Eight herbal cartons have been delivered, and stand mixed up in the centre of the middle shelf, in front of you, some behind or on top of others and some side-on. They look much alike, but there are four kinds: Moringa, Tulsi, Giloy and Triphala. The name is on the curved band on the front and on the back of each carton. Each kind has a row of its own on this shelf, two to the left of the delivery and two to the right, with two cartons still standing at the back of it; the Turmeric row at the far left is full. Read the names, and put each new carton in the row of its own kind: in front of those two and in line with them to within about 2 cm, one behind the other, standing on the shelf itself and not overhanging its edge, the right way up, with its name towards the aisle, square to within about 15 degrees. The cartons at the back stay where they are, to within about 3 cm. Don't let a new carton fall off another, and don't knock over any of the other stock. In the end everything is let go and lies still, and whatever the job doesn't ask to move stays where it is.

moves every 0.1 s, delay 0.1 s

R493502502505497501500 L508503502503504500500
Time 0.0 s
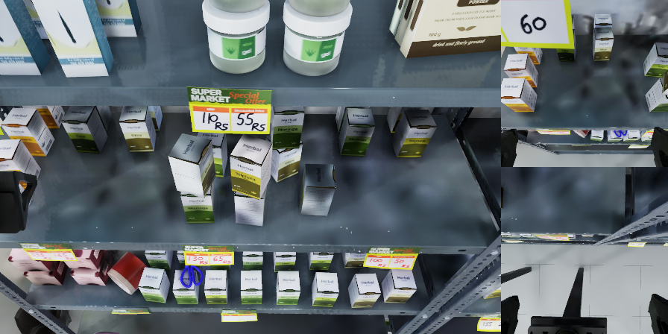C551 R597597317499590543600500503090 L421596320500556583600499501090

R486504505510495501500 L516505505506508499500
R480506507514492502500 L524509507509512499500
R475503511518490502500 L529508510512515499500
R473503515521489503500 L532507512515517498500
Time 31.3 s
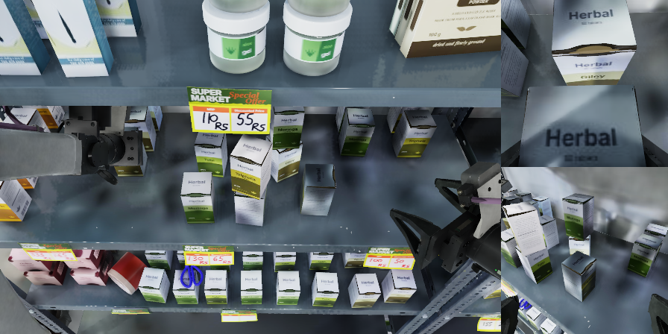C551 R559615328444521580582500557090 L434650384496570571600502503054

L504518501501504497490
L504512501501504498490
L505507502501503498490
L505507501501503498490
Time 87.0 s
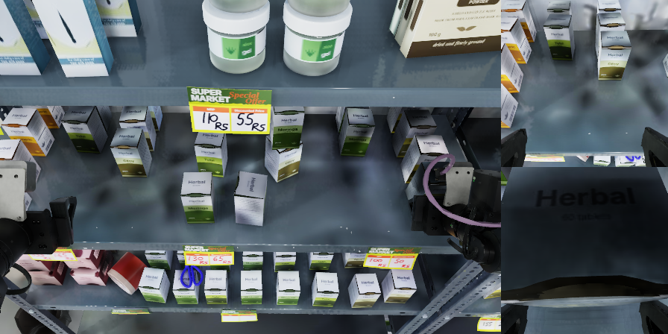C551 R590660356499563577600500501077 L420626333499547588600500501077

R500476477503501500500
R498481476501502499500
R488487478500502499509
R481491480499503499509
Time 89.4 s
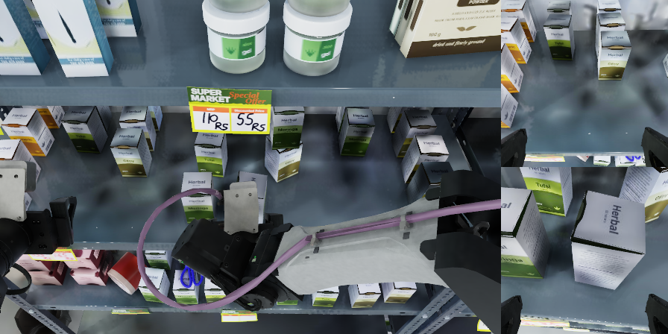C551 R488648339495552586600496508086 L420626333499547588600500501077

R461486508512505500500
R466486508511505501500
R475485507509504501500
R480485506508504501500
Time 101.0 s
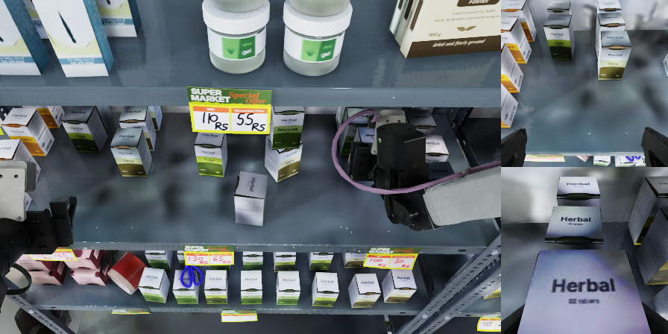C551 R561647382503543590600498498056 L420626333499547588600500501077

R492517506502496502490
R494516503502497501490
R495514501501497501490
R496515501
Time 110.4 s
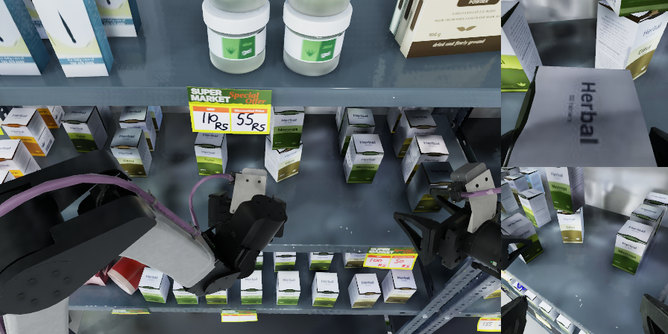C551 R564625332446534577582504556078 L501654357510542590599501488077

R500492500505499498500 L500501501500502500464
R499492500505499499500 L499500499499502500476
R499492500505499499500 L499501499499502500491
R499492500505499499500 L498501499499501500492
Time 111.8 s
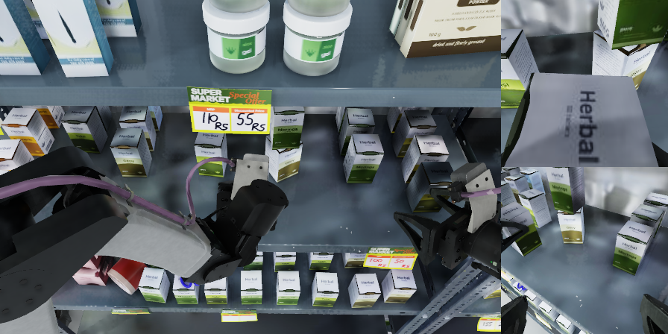C551 R564625332446534577582503557078 L501647358511542590599501488054

R500493500505499499500 L498496500500501500490
R500493500504499499500 L498498500
R499494500504499499500 L498499499500501500490
R500495500503499499500 L498499499
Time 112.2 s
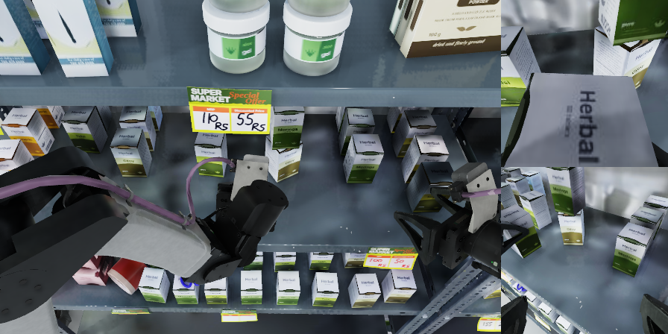C551 R563624332445533577582503557078 L501648358510542590599501488054

R500495500503499499500 L498498499
R500495500503499499500 L498498500
R500495500503499499500 L498498500
R500495500503499499500 L498498500
R500495500503500499500 L498498499
R500496500503500499500 L498498499
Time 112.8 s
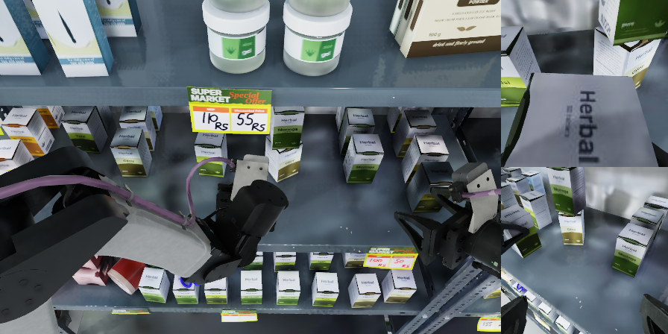C551 R563624332445533577582502557078 L501648358510542590599501488054

R500496501 L498498499
R500497501 L498498499
R500498501 L498498499
R501497501 L499498499
R501497501 L499498499
R501497501 L499498499
R500498501 L499498499
R501497501 L498498499
R501497501 L499498499
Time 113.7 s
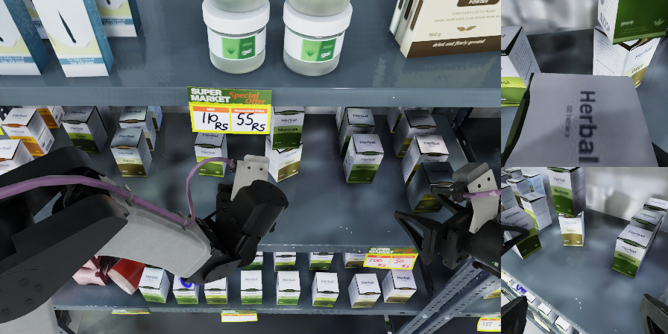C551 R563624332445532577582502557078 L501648357511542590599502487054

R501497501 L499497500
R500497501 L500495501
R501497501 L500495501
R501498501 L500495501
R501497501 L500495501
R500497501 L499495501
R500497501 L499496501
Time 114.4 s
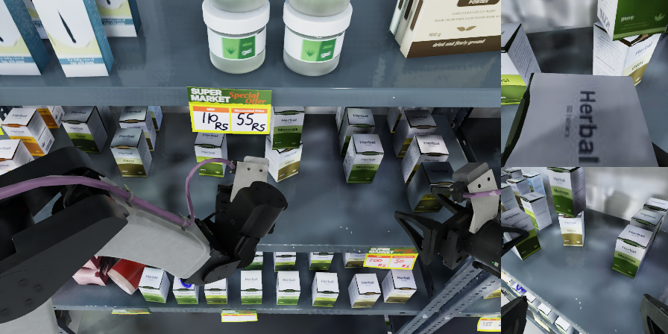C551 R563624332445532577582502557078 L501648357511543590599502487054

R501498501 L499497501
R501497501
R501497501
R501497501 L500493501501505498490
R501497501 L501488502501509497490
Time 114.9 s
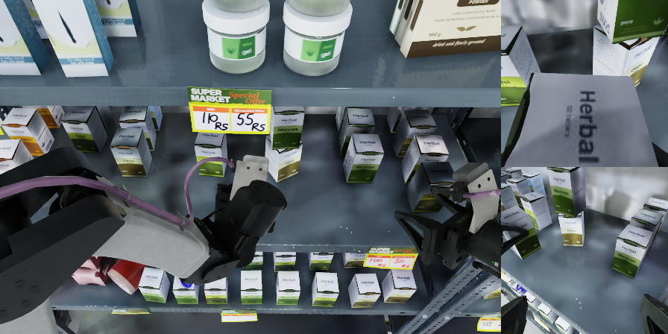C551 R563624332445532577582502557078 L501648357512543590599502486054

R501497501 L502486502502514497490
R500497501 L507486503502518497490
R500497501 L510488501503523497490
R501497501 L512490500503526498490
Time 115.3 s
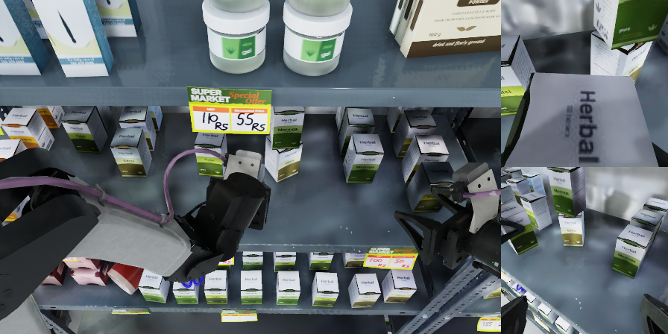C551 R563624332445532577582502557078 L499645358524543587596501473054

R501497501 L513490498503528498490
R501498501 L515487497503530498490
R501497501 L516486496504531497490
R501498501 L516487495504531497490
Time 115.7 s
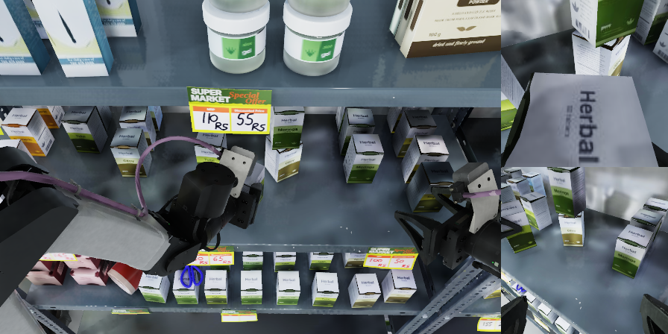C551 R563624332445532577582502557078 L498645359543544579588501452054

R501498501 L515492493503531498490
R500498501 L515495491502532499490
R501498501 L515499491501531499490
R501498501 L515504492500531499490
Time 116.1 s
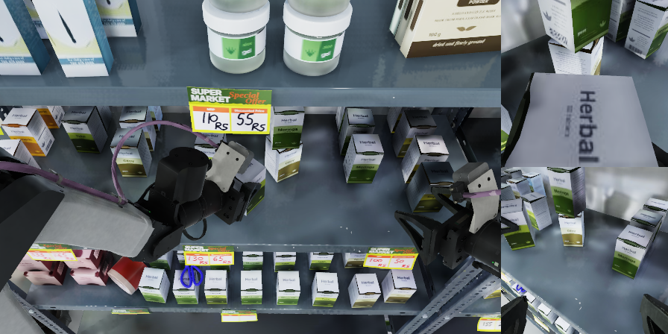C551 R563624332445532577582502557078 L499644358563543564571501430054

R501498501 L515505493500528499490
R500498501 L514507493499526499490
R501498501 L512508493501523498490
R501498501 L512508495503520497490
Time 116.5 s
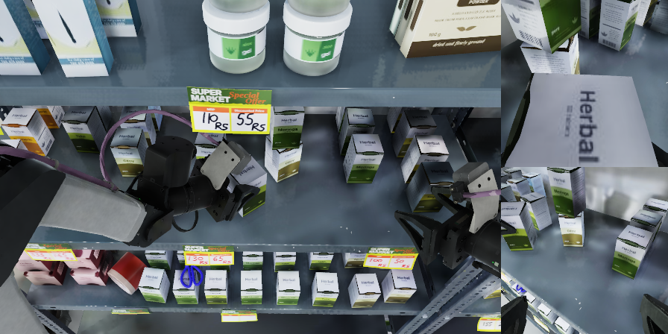C551 R563624332445532577582502557078 L499647358575544550555500417054

R501498501 L510514495502514497490
R501498501 L509515495502510497490
R501498501 L507513496502507497490
R501498501 L505512496501505498490
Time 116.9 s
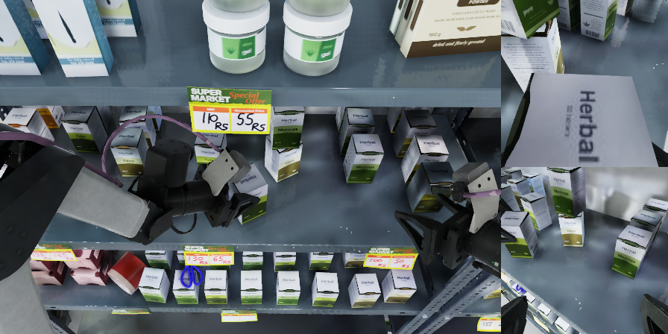C551 R563624332445532577582502557078 L501651356578543544549500413054

R500498501 L504511496500503498490
R501498501 L503511496500503498490
R501498501 L503512496500503498490
R501498501 L503513495499503499490
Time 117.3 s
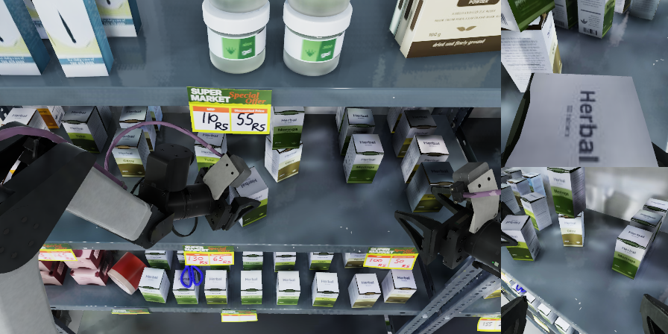C551 R563624332445532577582502557078 L500654356579543544549501413054

R501498501 L503513495499503499490
R501498501 L504508497
R501498501 L505506497498502499490
L504506497498502499490
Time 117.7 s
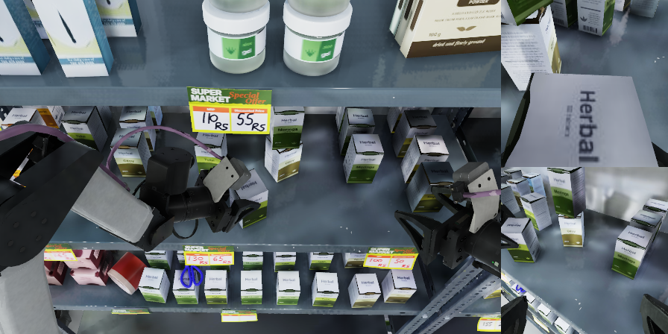C551 R563623332445532577582501557078 L500654356579542545549501413054

L504506497498502499490
L503506497
L504506497
L504506497
L504506497
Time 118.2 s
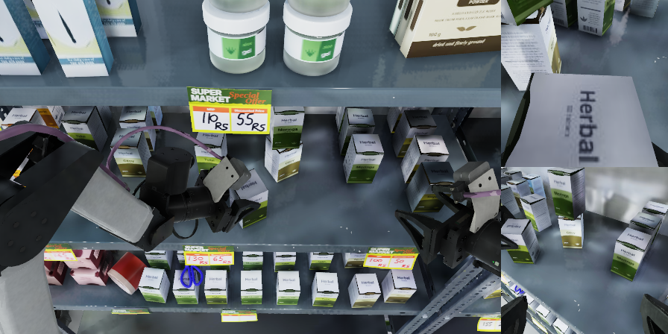C551 R564623332446531578582500557078 L500654356579542545549501413054

L503506497
L503506498
L503505498
L503505498
L503505498
L503505498
L503505498
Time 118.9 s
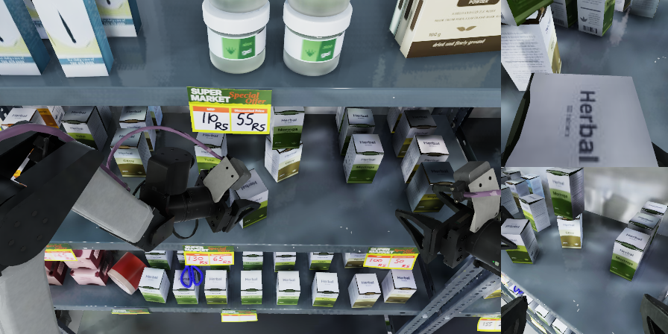C551 R564623332446531578582500557078 L501654356579542545549501413054

L502505498
L502505498
L501505498
L501505498497500501490
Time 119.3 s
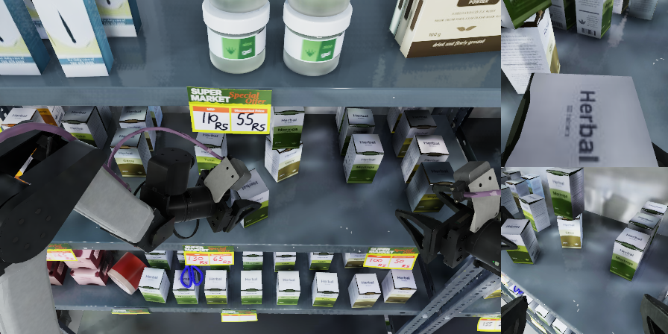C551 R564623332446531578582500557078 L501654356580541544548502412054

L500506498497500501490
L500506498497500501532
L500506498497500501532
L500505498497500501522
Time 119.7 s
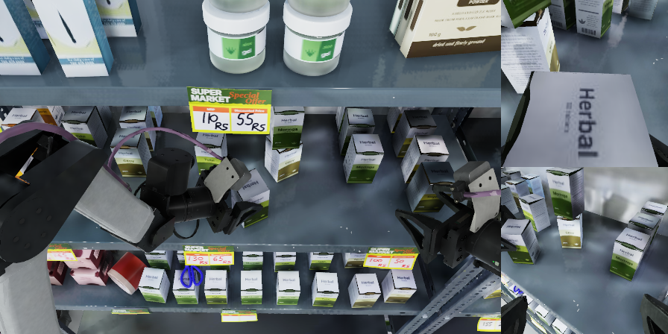C551 R564623332446531578582500557078 L501655356580541544548501412084

L501503498
L501503498
L501503498
L501502499
L493503494496496503500
L486503489495492505500
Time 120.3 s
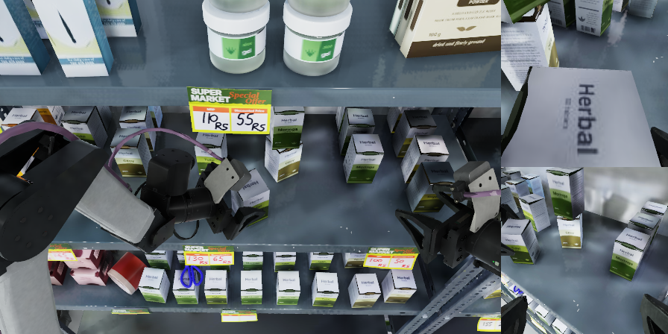C551 R564623332446531578582500557078 L500656356579543544549500413085

L482502486494489506500
L482498486496487506500
L483496490497486505500
L482498492497485506500
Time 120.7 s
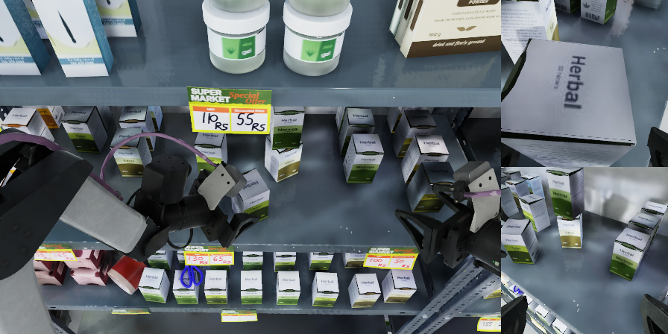C551 R564623332446531578582500557078 L496655351573548550557499418085

L481500492496483506500
L481500493496482506500
L483500493496480506500
L484501494496478506500
